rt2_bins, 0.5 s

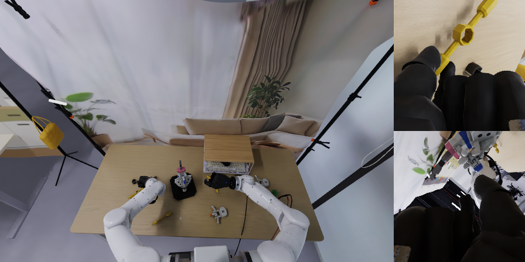R 446 -39 255, 7 79 -60, -9 -60 -80, 17, tips 5 -132 204, 13 -151 195, -20 -127 106, -7 -125 94, 13 -116 90. L 526 397 32, -18 20 -96, 80 61 -2, 13, tips -10 142 203, 6 157 195, -19 130 105, -5 128 94, 12 123 87. Camera -52 61 1270, 67 -4 -74, -5 -100 1

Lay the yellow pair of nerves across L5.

0 128 128 128 128 128 128 205 128 128 128 128 128 128 128 128 128 128 128 128 128 128 128 127 127 138 127 128 127 245 128 128 128 128 128 128 128 128 128 128 128 128 128 128 128
